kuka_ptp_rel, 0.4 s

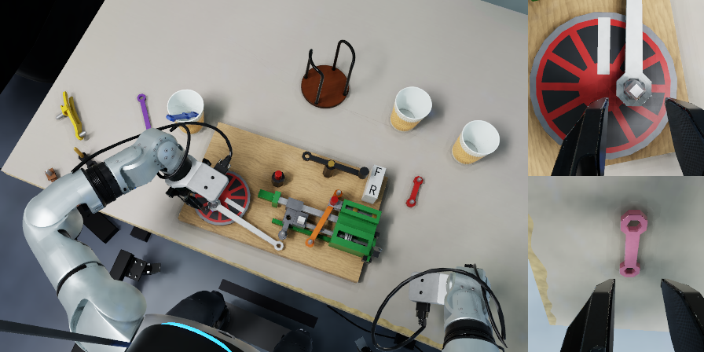R joints -93 -81 117 11 0 8 54, 281 -342 56, 9 -33 -94, 97 23 1, 26. L joints -50 70 -49 -4 -16 16 -70, 253 156 66, -5 -44 -89, -99 10 0, 35. Camera 61 -52 944, 30 14 -94, 43 -90 0

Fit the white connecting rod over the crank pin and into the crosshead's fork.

R: GRIP(26.5)
L: PTP_REL {A1 1.70, A2 -4.98, A3 1.36, A4 -3.37, A5 -4.62, A6 3.48, A7 4.73}
L: GRIP(30.1)
